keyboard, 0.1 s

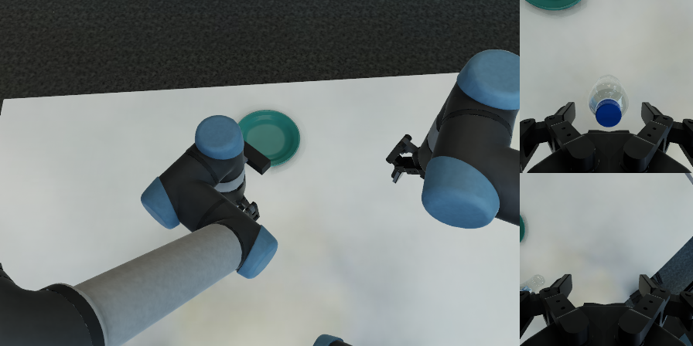R 262 704 329, 0 100 -2, 75 -2 -66, 85. L -66 934 404, 0 100 0, 75 0 -66, 85. Camera 1053, 0 89 46, 100 0 0

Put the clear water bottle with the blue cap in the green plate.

L> f6
